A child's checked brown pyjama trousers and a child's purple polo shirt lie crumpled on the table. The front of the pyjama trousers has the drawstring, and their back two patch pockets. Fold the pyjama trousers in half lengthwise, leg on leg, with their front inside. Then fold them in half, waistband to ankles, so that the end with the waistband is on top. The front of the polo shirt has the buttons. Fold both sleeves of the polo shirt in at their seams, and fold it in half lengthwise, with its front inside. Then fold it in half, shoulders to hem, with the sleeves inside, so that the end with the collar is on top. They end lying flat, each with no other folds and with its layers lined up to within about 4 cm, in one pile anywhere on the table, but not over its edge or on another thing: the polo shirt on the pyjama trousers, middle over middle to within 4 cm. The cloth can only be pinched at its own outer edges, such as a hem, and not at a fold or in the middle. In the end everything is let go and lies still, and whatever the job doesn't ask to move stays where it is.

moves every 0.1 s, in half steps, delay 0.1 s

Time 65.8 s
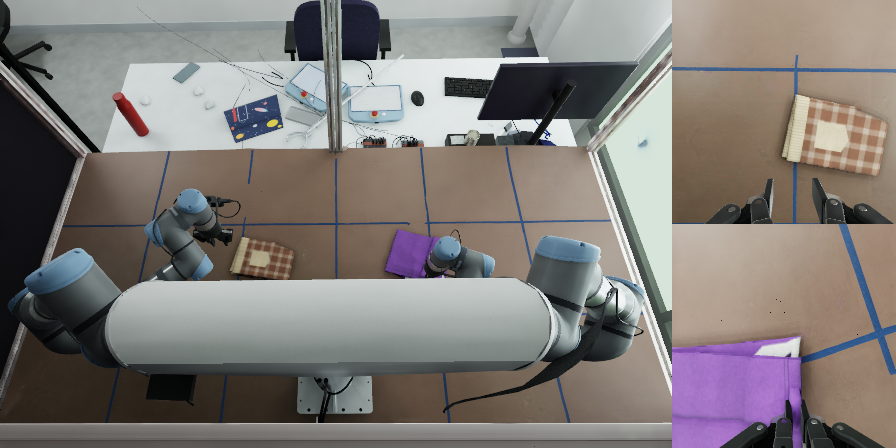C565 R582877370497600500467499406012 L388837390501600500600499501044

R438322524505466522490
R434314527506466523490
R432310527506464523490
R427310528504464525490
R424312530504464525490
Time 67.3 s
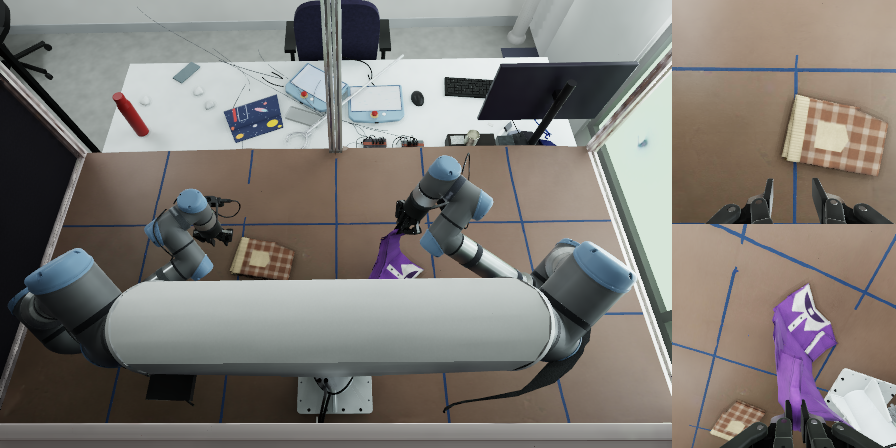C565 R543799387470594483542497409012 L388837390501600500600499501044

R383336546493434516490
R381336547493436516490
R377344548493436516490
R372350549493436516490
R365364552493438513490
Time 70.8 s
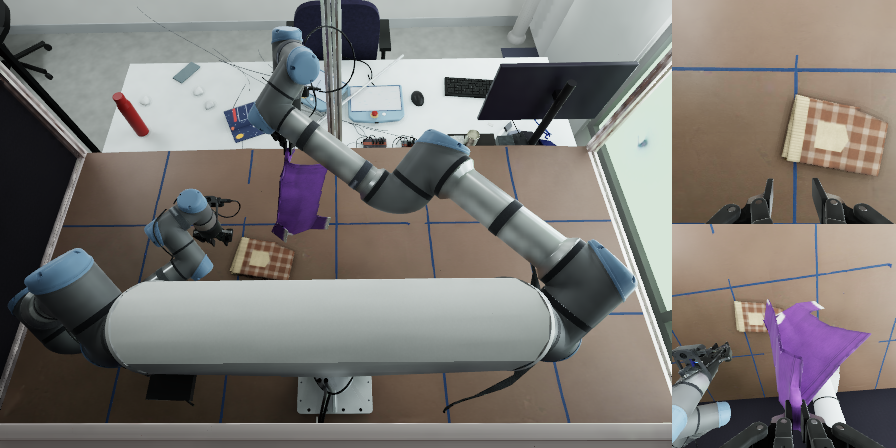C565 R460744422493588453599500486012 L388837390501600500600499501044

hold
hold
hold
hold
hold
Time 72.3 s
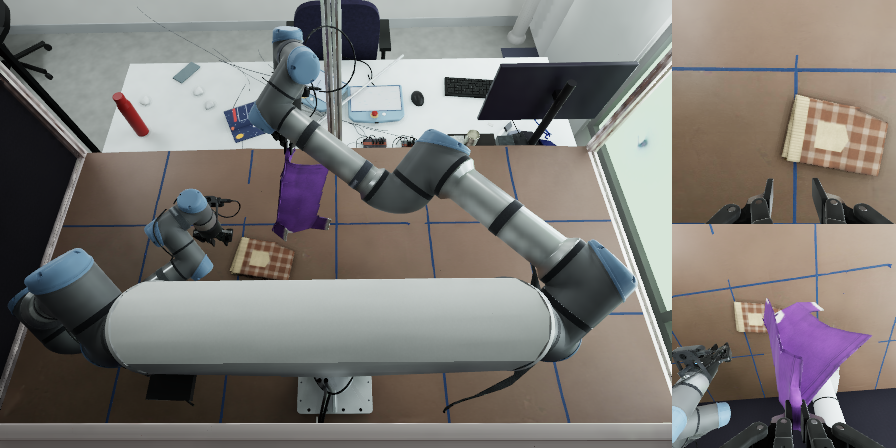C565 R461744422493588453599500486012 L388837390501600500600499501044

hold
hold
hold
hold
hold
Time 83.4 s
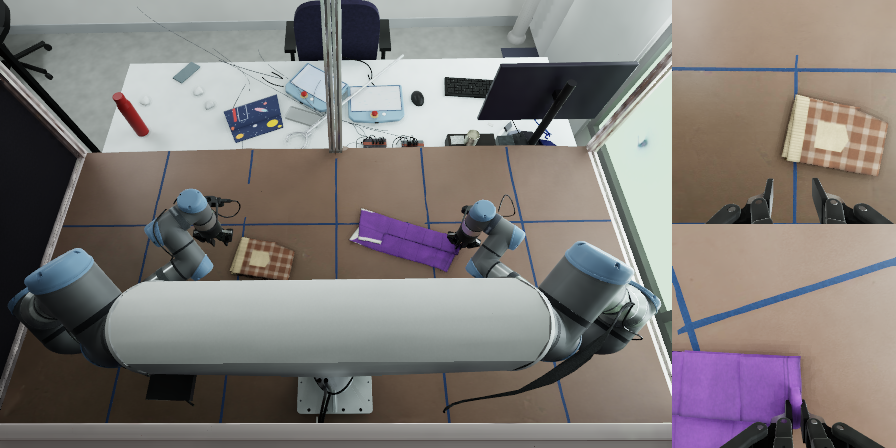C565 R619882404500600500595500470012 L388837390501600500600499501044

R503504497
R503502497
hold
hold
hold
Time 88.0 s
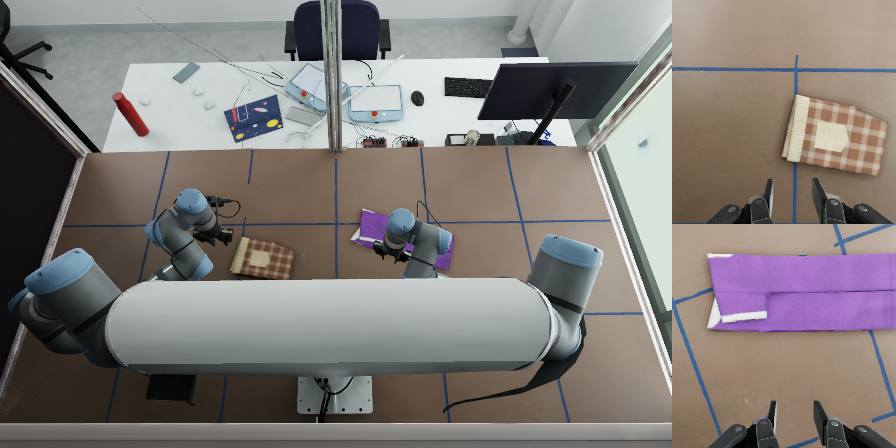C565 R544849378500600500594500466043 L388837390501600500600499501044

hold
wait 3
R491508520500498500500
R480516539500494500500
R462532571500488500500
R448542601500484500500
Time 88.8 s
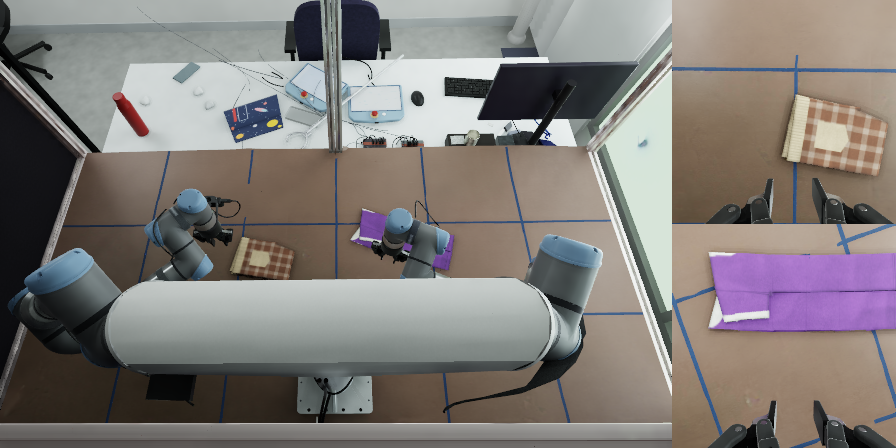C565 R542851380500600500595500467043 L388837390501600500600499501044

R437552620500480500500
R430556633500478500500
R428558640500478500500
R426558644500476500500
R424560645500476500500
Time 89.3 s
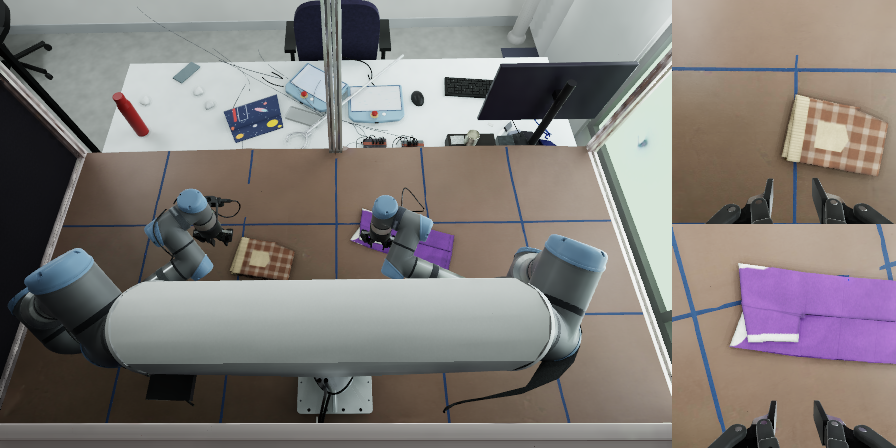C565 R532859399501600500598499478043 L388837390501600500600499501044

R424560645500476500500
R435552627500480500500
R446542608500482500500
R463528576501488502500
R478516549501492502500
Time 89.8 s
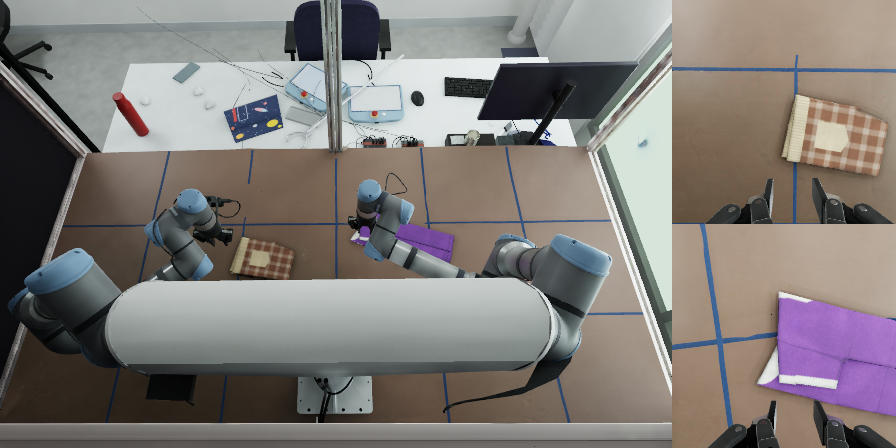C565 R522868417501600500599499489043 L388837390501600500600499501044

R490506529
R495502517
R498498510
R501498507
R501498504
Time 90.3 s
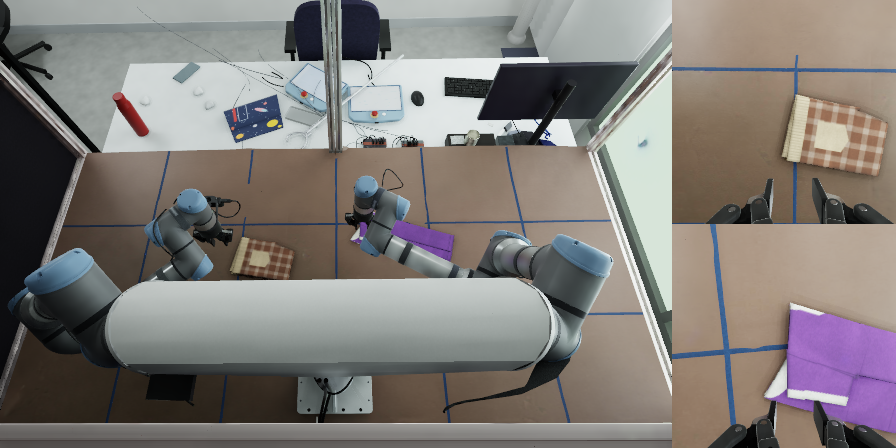C565 R520869420500600500600500491043 L388837390501600500600499501044

hold
hold
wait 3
R499516498
R499532498
R499560498499500498490
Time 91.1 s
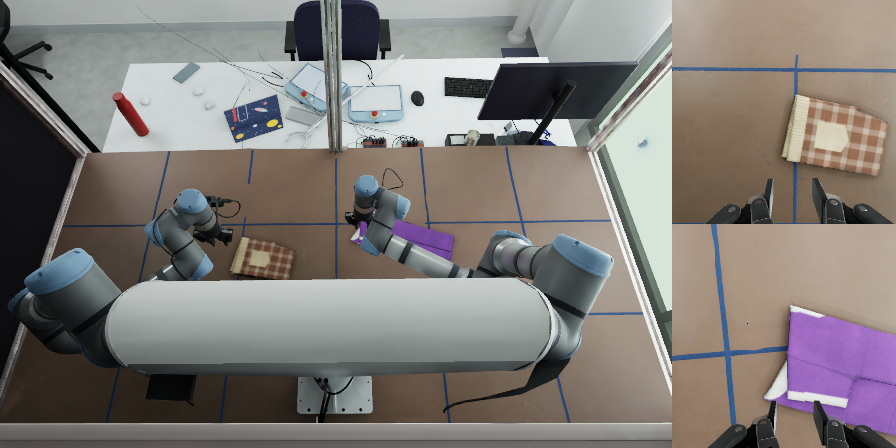C565 R520869421500600501600500491043 L388837390501600500600499501044

R500584497499500498490
R499592496497500500488
R499590496
R499572496500500500492
R496556495
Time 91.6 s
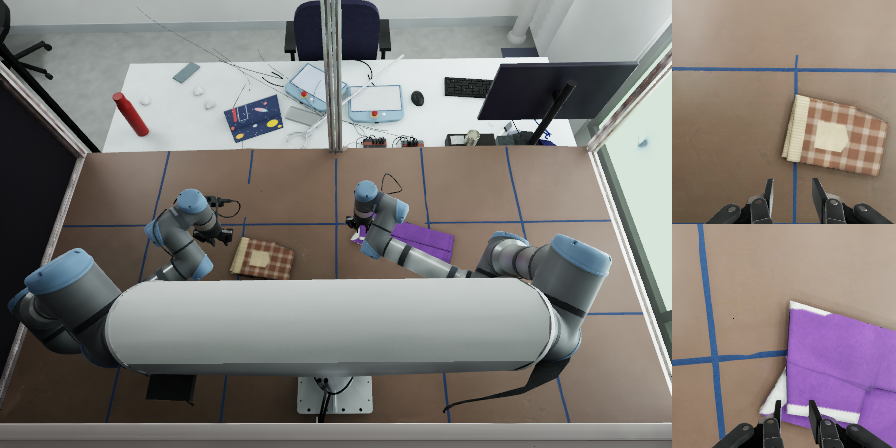C565 R521881421500600500600500490033 L388837390501600500600499501044

R496536495
R496522495
R496514495
R496508495
R496506495
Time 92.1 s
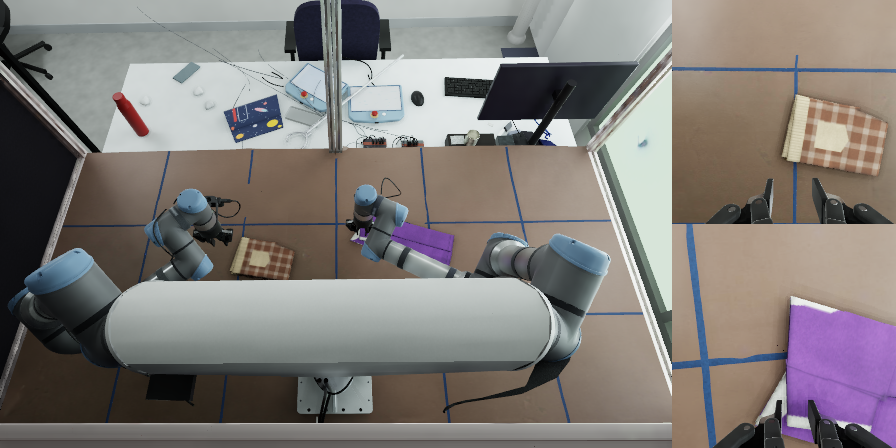C565 R521885421500600500600500490031 L388837390501600500600499501044

R497504497
hold
hold
hold
hold
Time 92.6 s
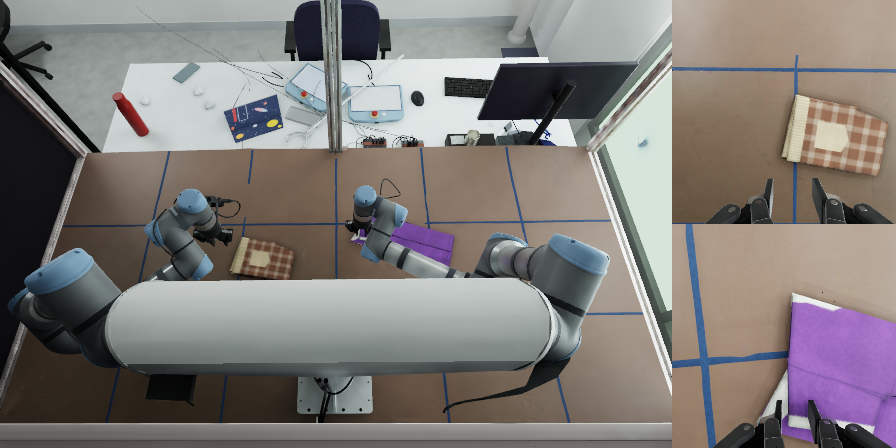C565 R520885420500600500600500490031 L388837390501600500600499501044

hold
hold
hold
R500498500500500500468
R500498500500500500468
R500498500500500500468
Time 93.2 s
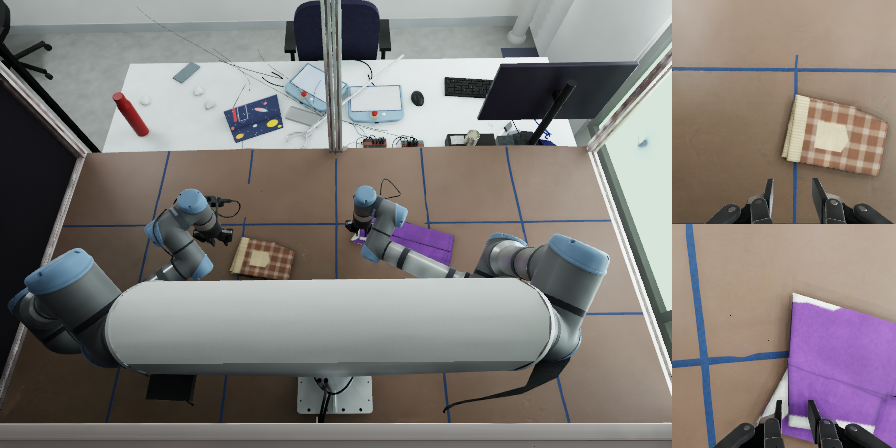C565 R520885420500600500600500490031 L388837390501600500600499501044

hold
R500498500500500500475
R500500500500500500488
R500500500500500500488
R501500502500500500488
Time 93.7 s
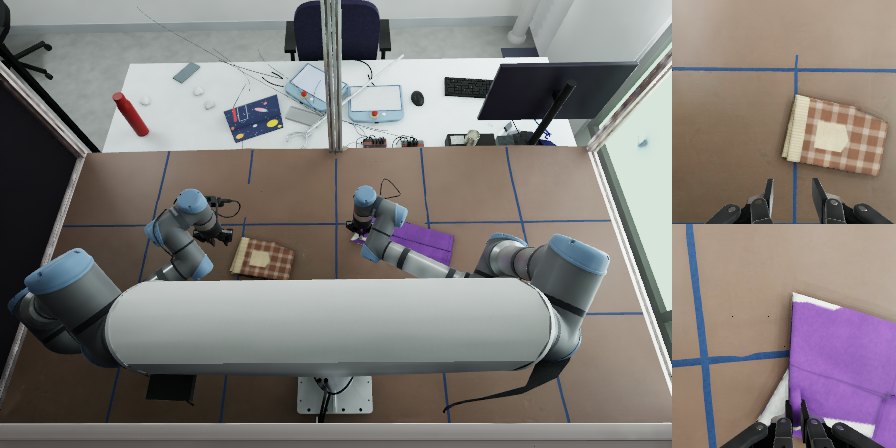C565 R520885420500600500600500490012 L388837390501600500600499501044

hold
hold
hold
hold
hold
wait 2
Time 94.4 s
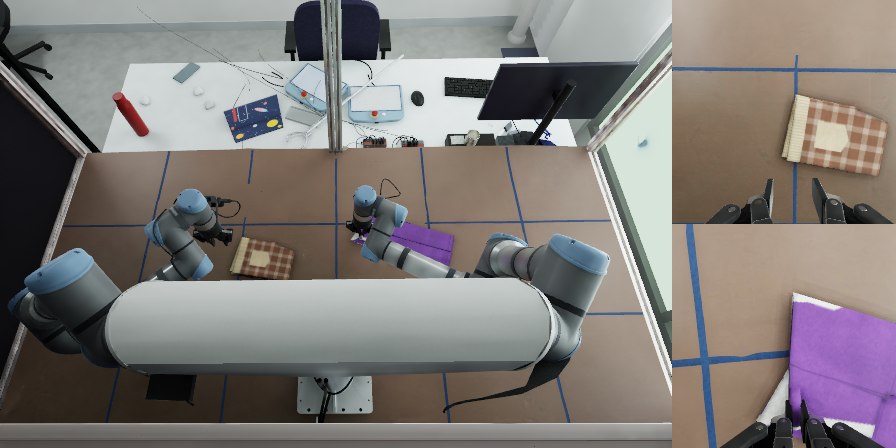C565 R520885420500600500600500490012 L388837390501600500600499501044

hold
hold
hold
hold
R508474501496498501490
R517448502493498501490
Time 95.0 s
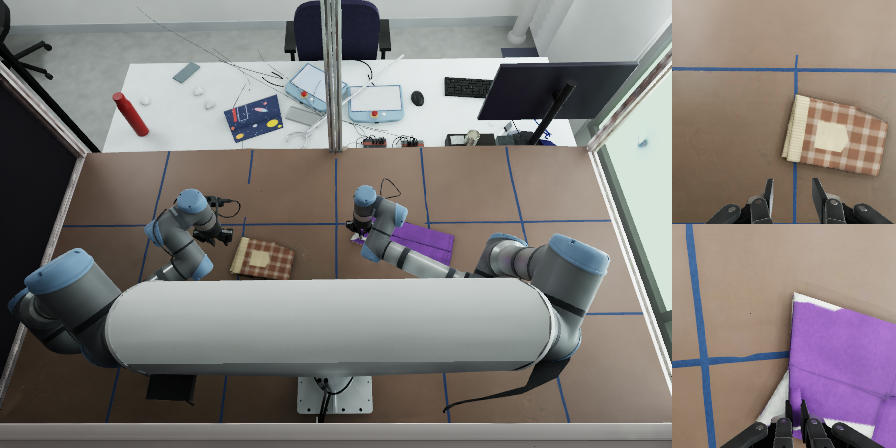C565 R520885421500600500600500491012 L388837390501600500600499501044

R533402506486496501490
R547364508481494502490
R557338511478492502490
R564320510476490502490
R568312512476490502490
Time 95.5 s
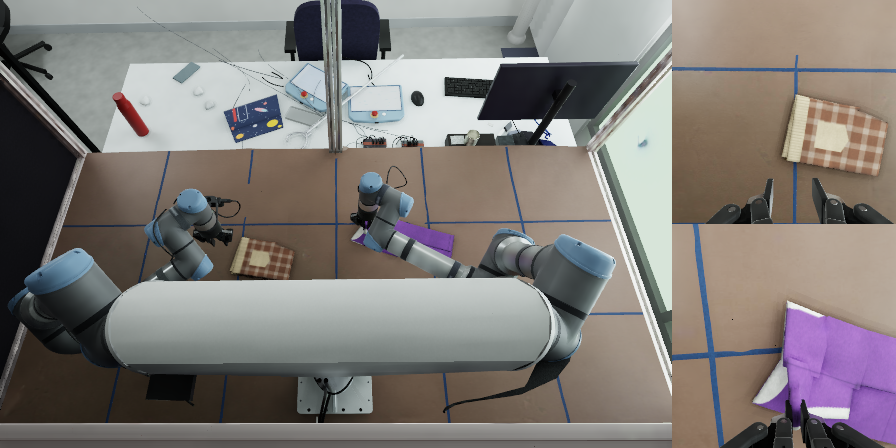C565 R527868422500600492600499493012 L388837390501600500600499501044

R568306512474490500490
R571304512474490503490
R575306514474490503490
R581308515476488502490
R587312515477486500490
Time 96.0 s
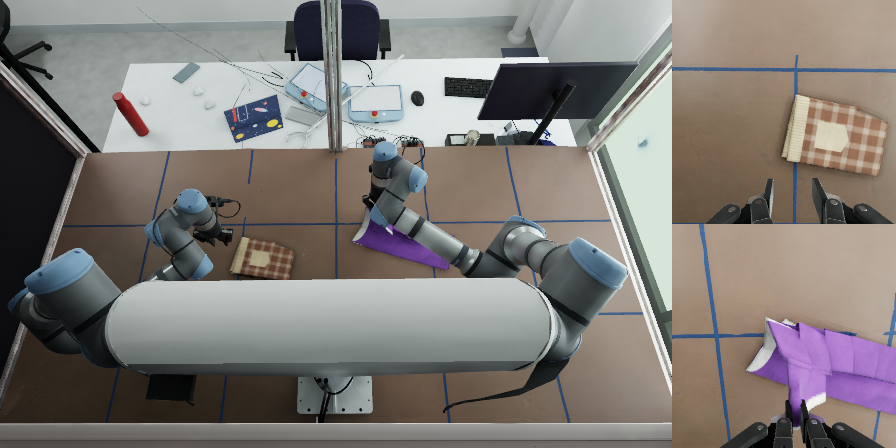C565 R538840424500598478600499499012 L388837390501600500600499501044

R593316517480484501490
R600320519482482499490
R606322520482482499490
R612324521483482498490
R614326521483482498490
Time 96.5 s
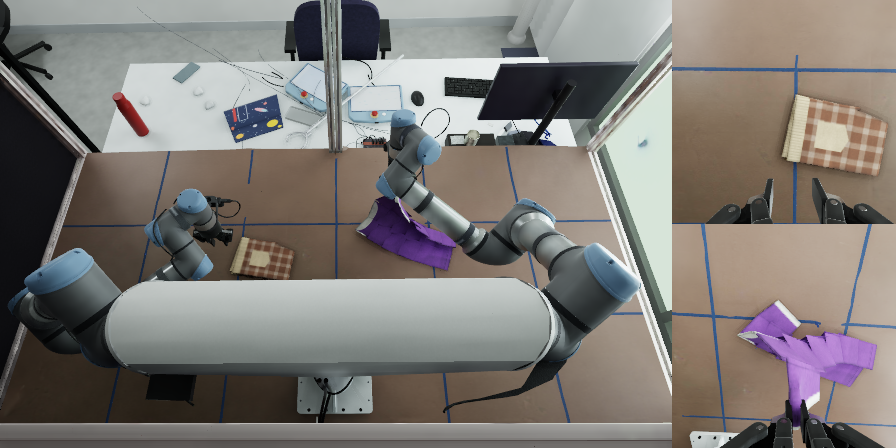C565 R553813428503595468600499508012 L388837390501600500600499501044

R617328521483482498490
R618330523483482498490
R620330524483482498490
R621330523483482498490
R621332523482480497490
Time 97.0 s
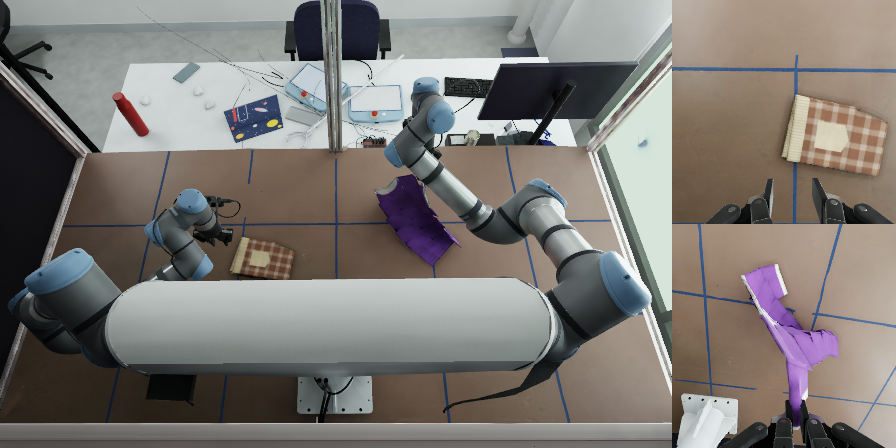C565 R570788432508592461598499517012 L388837390501600500600499501044

R627338524482480497490
R631346526482480497490
R641358528483482498490
R647368530486484498490
R657384533490486500490
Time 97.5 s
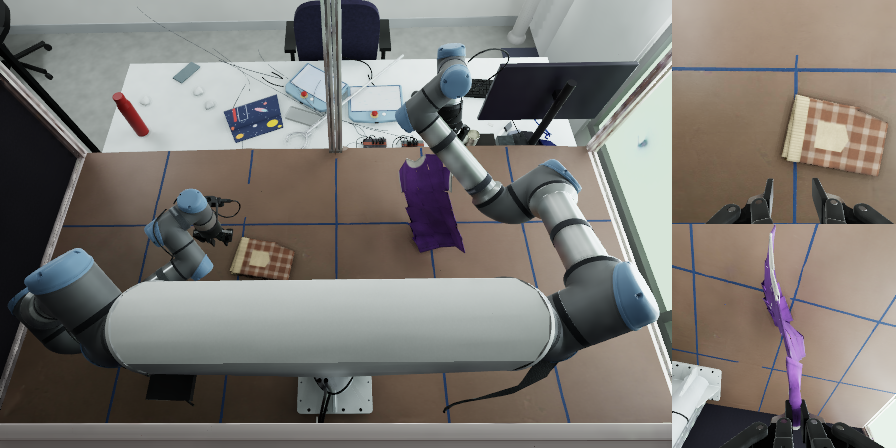C565 R590765436514588454596499527012 L388837390501600500600499501044

R664396535494486499490
R674412537497486500490
R682424538500486500490
R687432542500486500490
R693438542500488500490
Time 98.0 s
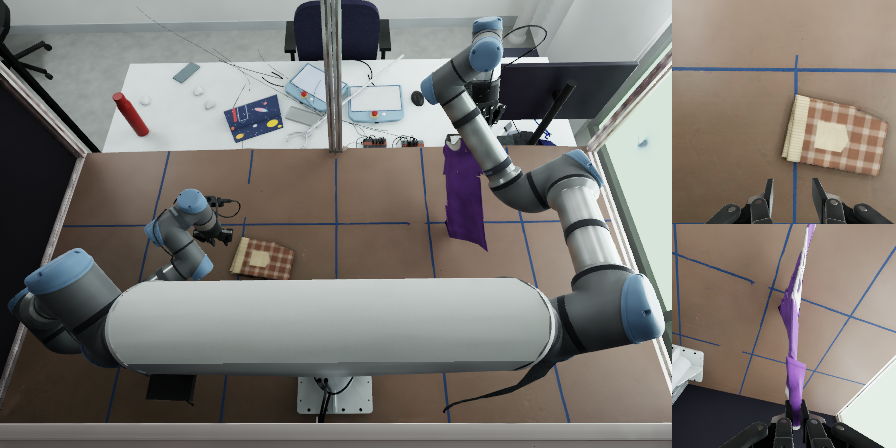C565 R615751442517587453594500534012 L388837390501600500600499501044

R697444541500488500490
R699446543500488500490
R672454536500490500490
R647460530500492500490
R603474520500494500490
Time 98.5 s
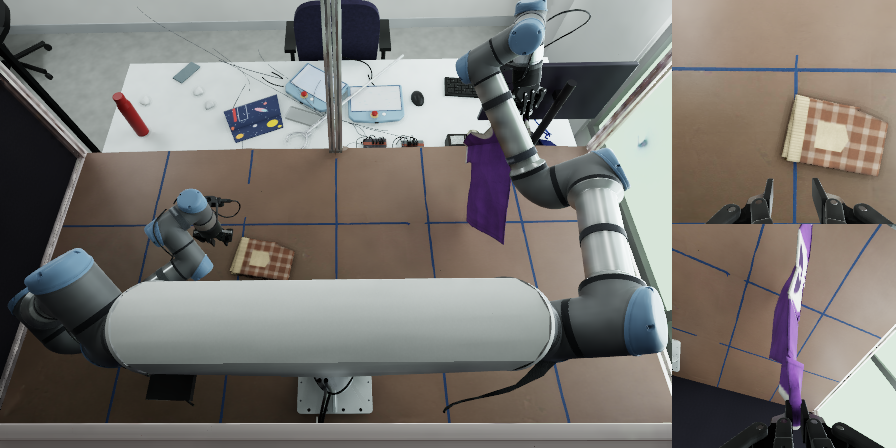C565 R643743448520587454592500540012 L388837390501600500600499501044

R564484513
R535490505
R517494502
R508496501
R503498500
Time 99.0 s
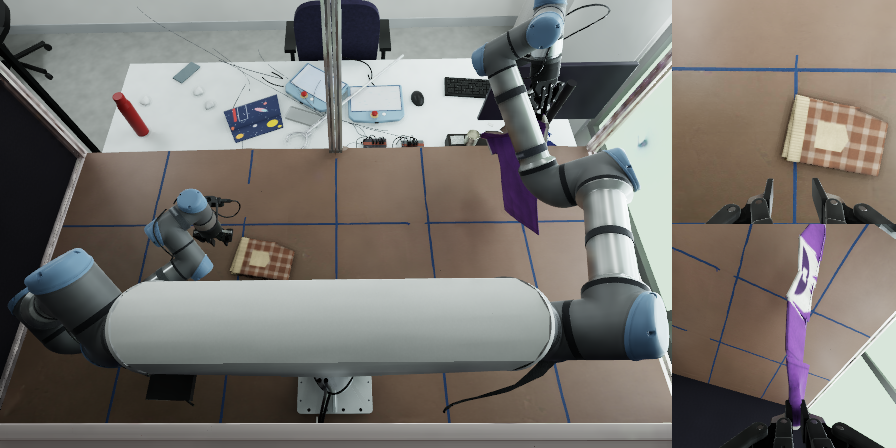C565 R651741450520587455591500541012 L388837390501600500600499501044

hold
hold
hold
hold
hold
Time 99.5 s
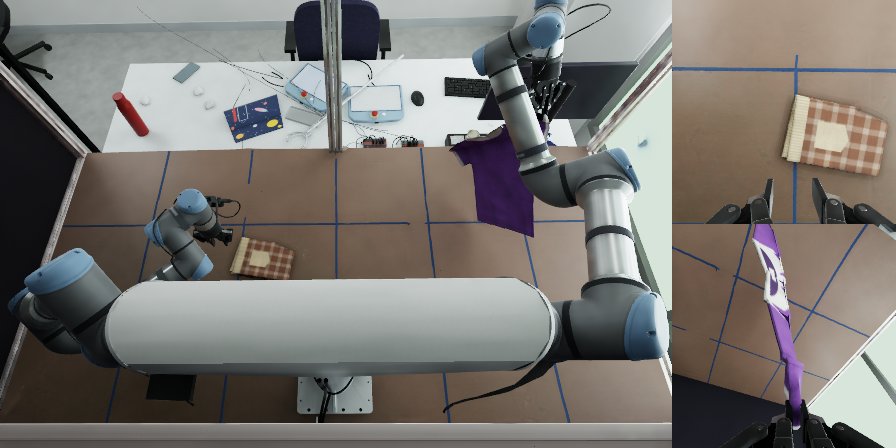C565 R651741450521587455591500541012 L388837390501600500600499501044

hold
hold
hold
hold
hold
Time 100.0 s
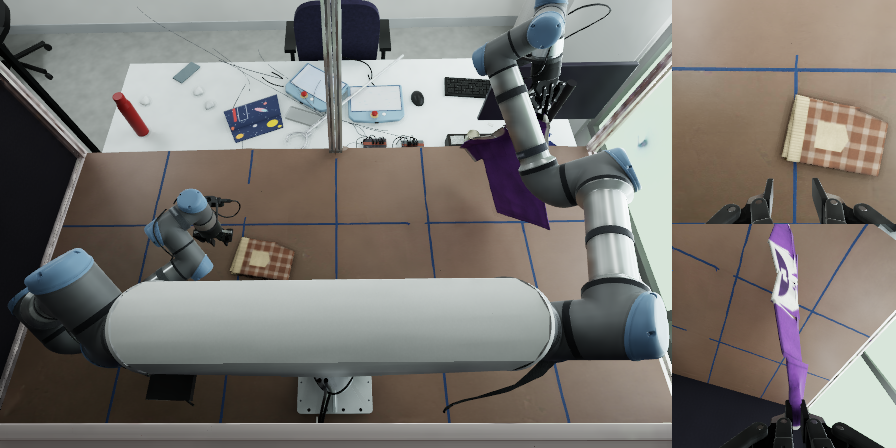C565 R651741450521587455591500541012 L388837390501600500600499501044

hold
hold
hold
hold
hold
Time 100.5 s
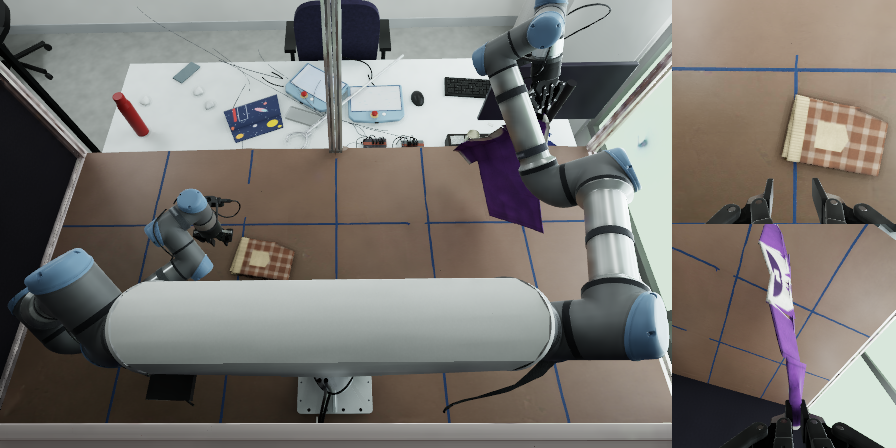C565 R651740450521587455591500541012 L388837390501600500600499501044

hold
hold
hold
hold
hold
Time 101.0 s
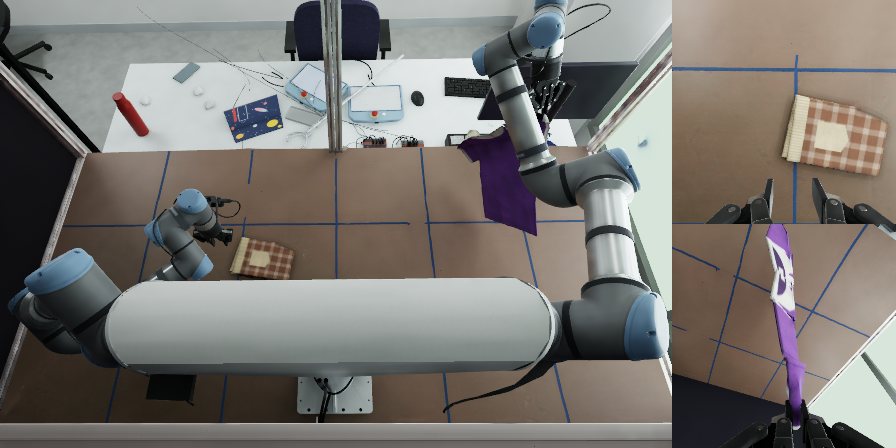C565 R651740450521587455591500541012 L388837390501600500600499501044

hold
hold
hold
hold
hold
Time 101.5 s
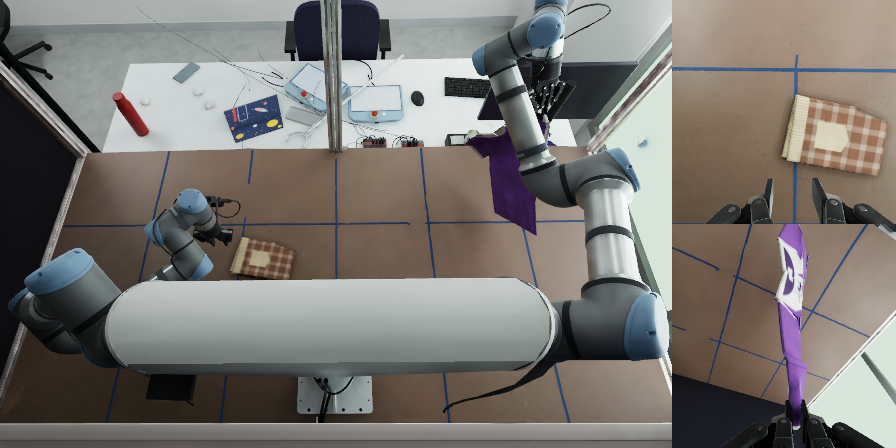C565 R651740450521587455591500541012 L388837390501600500600499501044

hold
hold
hold
hold
hold
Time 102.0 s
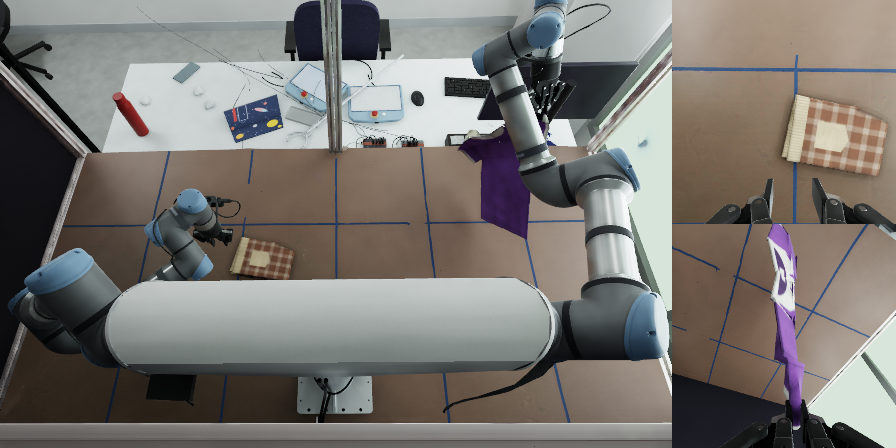C565 R651741450521587455591500541012 L388837390501600500600499501044

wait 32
R491506495
R480512491
R462524482
R447536476
R435542470
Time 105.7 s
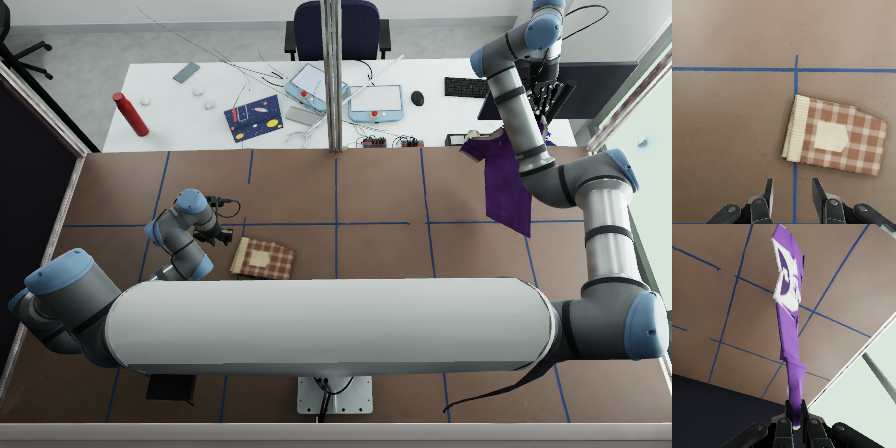C565 R648742448521587455591500541012 L388837390501600500600499501044

R428546468
R424548466
R423550465
R423550465
R423552465
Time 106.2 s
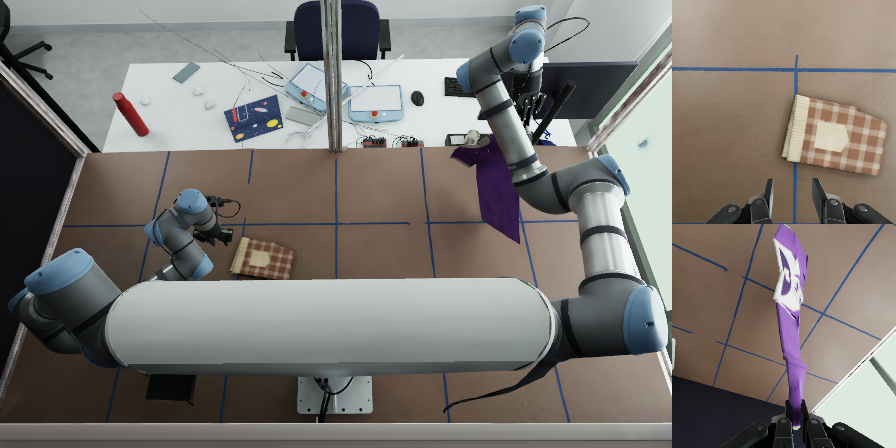C565 R637749444521587455591500541012 L388837390501600500600499501044

R423552465
R423550465
R422552463
R422554463
R409564457503504500490
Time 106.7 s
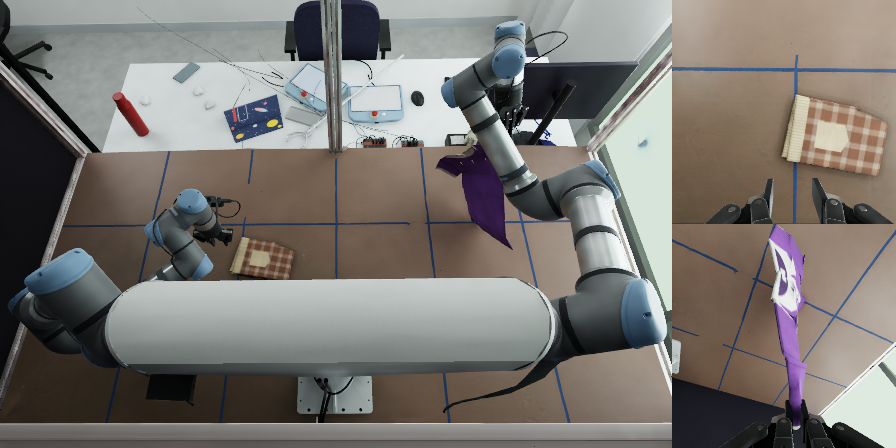C565 R626756439521587455591500541012 L388837390501600500600499501044

R398574453506506501490
R390584450507508502490
R385590446510510502490
R381594444510510502490
R381594444510510502490
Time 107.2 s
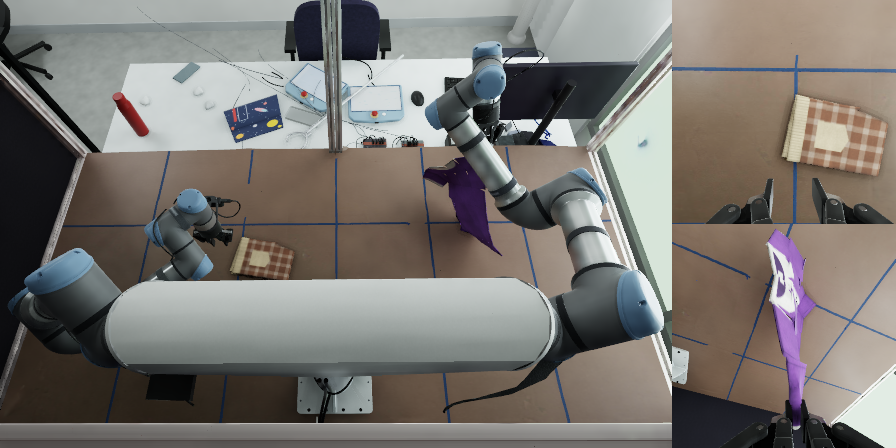C565 R610768432518588457593499538012 L388837390501600500600499501044

R378596444511510501490
R378596444511512501490
R378596444511512501490
R378596444512512503490
R380596443511510504490
